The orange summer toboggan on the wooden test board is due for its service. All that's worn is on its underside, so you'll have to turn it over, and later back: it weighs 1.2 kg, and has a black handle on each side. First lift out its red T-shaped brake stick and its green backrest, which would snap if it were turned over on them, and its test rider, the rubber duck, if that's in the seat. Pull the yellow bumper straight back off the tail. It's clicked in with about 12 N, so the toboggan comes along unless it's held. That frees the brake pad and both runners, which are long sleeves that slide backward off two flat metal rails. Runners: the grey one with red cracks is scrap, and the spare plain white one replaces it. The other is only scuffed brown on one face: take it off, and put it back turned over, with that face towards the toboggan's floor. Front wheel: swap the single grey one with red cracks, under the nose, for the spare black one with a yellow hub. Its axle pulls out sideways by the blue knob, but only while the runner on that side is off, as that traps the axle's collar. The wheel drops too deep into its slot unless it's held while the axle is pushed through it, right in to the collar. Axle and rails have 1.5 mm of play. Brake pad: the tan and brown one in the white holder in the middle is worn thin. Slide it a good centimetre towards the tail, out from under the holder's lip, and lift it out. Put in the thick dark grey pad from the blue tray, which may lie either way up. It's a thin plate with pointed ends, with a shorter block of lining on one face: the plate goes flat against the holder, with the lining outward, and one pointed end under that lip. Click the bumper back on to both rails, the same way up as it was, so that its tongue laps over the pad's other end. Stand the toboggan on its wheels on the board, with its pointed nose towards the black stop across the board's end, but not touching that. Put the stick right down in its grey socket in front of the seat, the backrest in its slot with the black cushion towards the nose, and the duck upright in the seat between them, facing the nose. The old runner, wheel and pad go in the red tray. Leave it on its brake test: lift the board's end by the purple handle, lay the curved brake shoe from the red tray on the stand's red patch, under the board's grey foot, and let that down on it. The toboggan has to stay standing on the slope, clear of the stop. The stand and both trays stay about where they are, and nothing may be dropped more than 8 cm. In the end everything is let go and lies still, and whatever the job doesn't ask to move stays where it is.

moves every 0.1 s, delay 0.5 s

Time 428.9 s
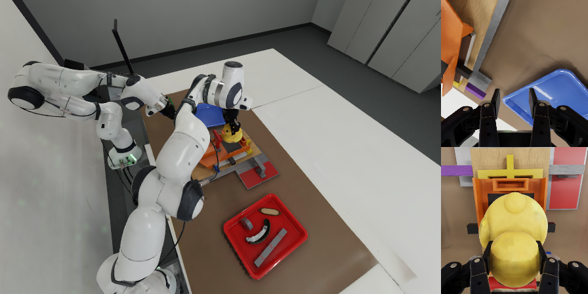C553 R516675404500600498542498409056e463628300 L449688435547587513421535551042e301616420

R500504504 L472506527490493504500
R500504504 L472506528490493504500
R500504503 L469506532489491505500
R500502500 L475504525491494504500
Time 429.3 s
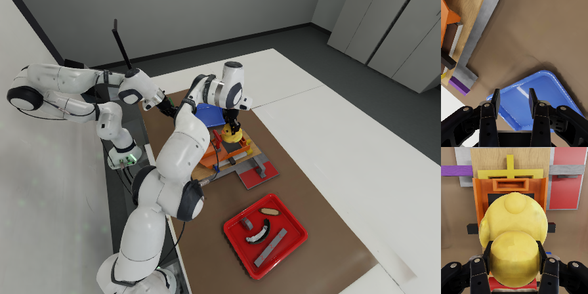C553 R516675404500600498542498409056e463628300 L441689445543590508415537538042e296619421

L475502527492493504500
R500498497 L476501529491493505500
R500497497 L474502534490491506500
R500497497 L479502528493494506500
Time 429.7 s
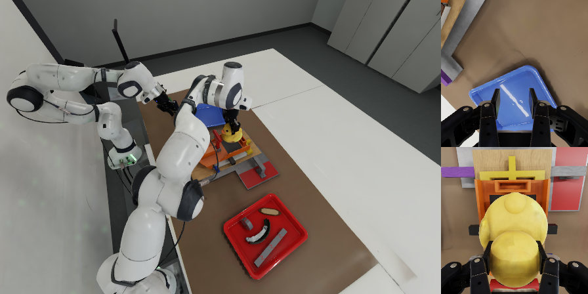C553 R516676405501600500542499409056e463628300 L435690454539592504411537527042e295621419

R500497497 L481504532493493507500
R500497497 L482507535493493508500
R500497497 L482509542491491510500
R500498497 L487509535493493509500
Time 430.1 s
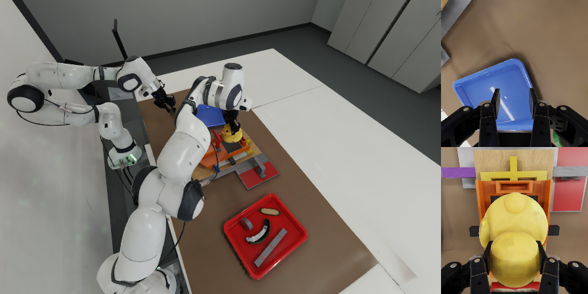C553 R516676405501600500542500409056e463628300 L428691463536593499408536514042e295622417

R499498498 L489511538492493510500
L490513540492493511500
L488515545491491511500
L491513537493493510500
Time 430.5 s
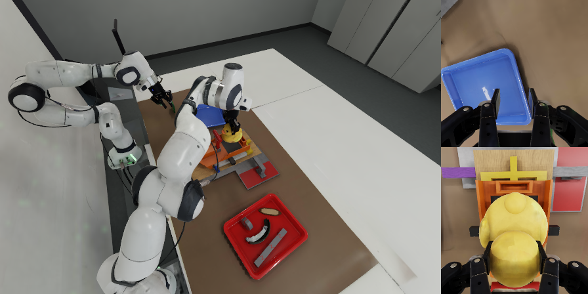C553 R516676405501600500542500409056e463628300 L422690473534594495406534502042e297621415

L492515539492493511500
L493516541492492511500
L493517546491490512500
L494515539493492511500
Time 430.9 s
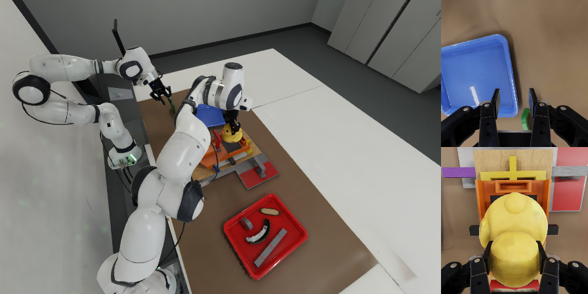C553 R516676405501600500542500409056e463627299 L418692485529595491405528488042e304614418

L495516540492491511500
L496517541492491512500
L496517542492490511500
L497515533493492510500
